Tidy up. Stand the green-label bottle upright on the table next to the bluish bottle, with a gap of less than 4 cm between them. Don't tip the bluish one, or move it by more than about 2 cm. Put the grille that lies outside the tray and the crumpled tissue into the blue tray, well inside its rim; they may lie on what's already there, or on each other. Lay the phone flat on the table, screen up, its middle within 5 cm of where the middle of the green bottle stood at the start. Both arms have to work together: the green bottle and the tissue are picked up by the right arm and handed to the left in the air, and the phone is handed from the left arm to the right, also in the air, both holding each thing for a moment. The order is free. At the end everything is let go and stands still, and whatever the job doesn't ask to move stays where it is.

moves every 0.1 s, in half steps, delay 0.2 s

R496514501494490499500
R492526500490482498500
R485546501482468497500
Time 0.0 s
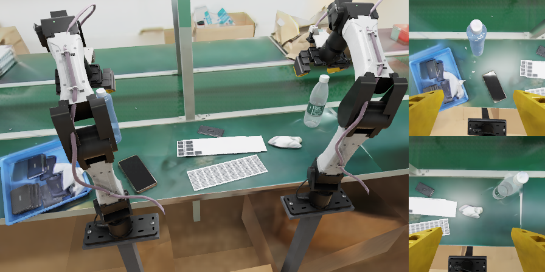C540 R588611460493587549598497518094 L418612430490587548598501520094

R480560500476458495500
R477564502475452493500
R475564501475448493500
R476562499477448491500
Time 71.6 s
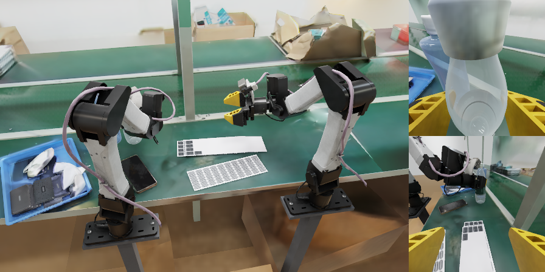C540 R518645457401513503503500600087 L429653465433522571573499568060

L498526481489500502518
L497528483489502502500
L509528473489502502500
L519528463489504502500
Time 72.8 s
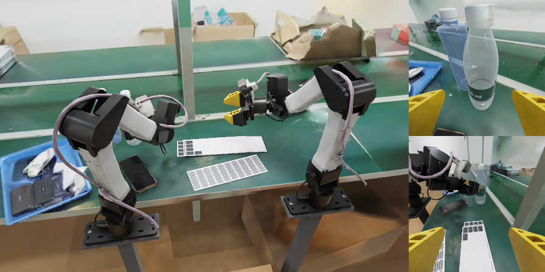C540 R518645457401513503503500600087 L440655451434525571574505567092

L512548407488508479500
L514552409486510477500
L513554411484512477500
L515558411480512476500
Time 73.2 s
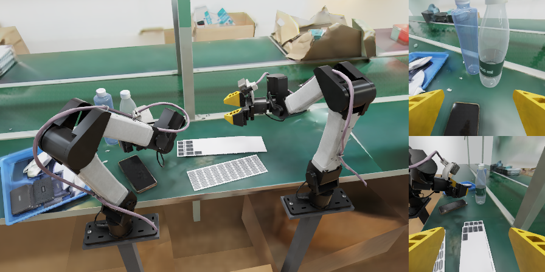C540 R518645457401513503503500600087 L442657438437534570576506565093

L516564409478512477500
L514566409478510477500
L509576420482508478500
L504578436485504481500
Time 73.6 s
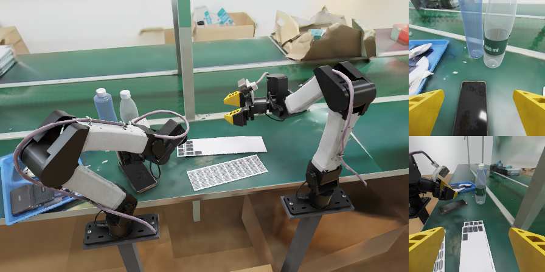C540 R518645457401513503503500600087 L444661425445545570580505559093

L498570449484502489500
L492566460485502495500
L488566467485502501500
L486566469485504505500
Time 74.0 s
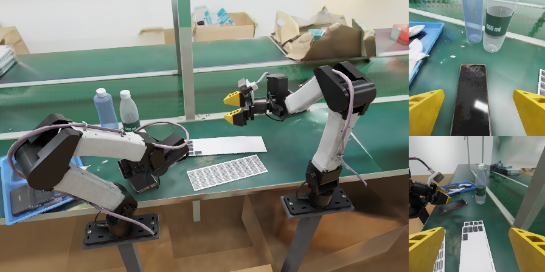C540 R518645457401513503503500600087 L447667419452552570582498558093

L487560471487504506500
L487548473487504506500
L485546473486504508500
L485546475486504508500
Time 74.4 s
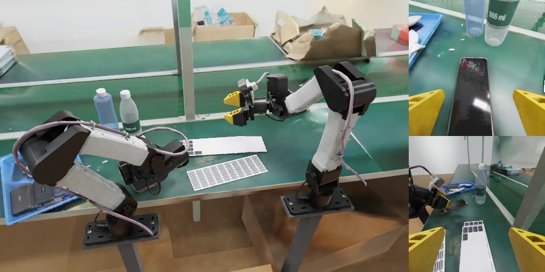C540 R518645457401513503503500600087 L447673417452554569581497558093

L485548473486506508500
L483548472486506508500
L483544472486506508500
L483538472486506509500
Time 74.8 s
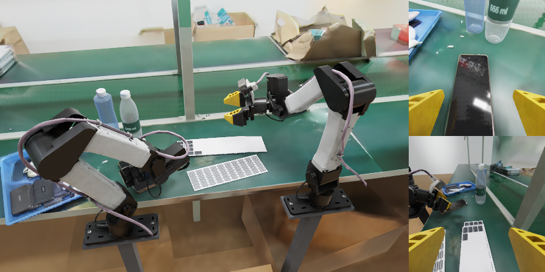C540 R518645457401513503503500600087 L447676417452554570581496558093

L483534474486506509500
L485532475486504509500
L483530474486504509500
L485528475486504509500
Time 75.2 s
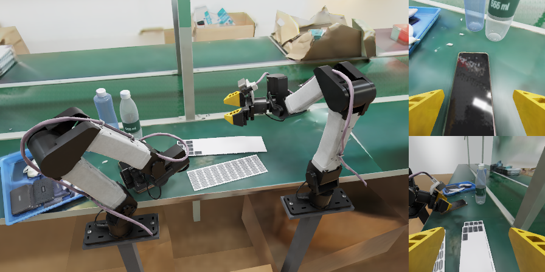C540 R518645457401513503503500600087 L447677417453554570581496558093

L485526475488506508500
L486522479489504506500
L491514486491502504500
L497506493
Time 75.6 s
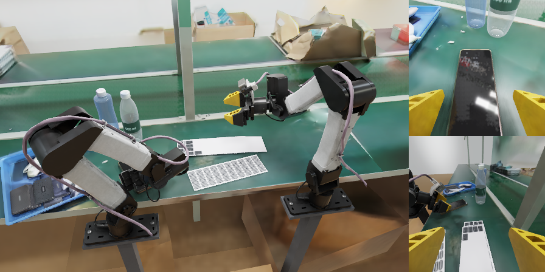C540 R518645457401513503503500600087 L446680415452555568582500557093

L499502496
hold
hold
hold
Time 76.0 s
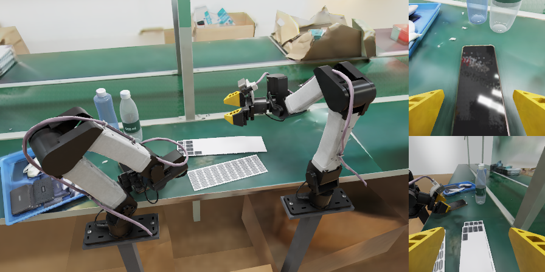C540 R518645457401513503503500600087 L445681414452556567582502557093

hold
L503508494
L508514491
L508522491
L505524493502494498500
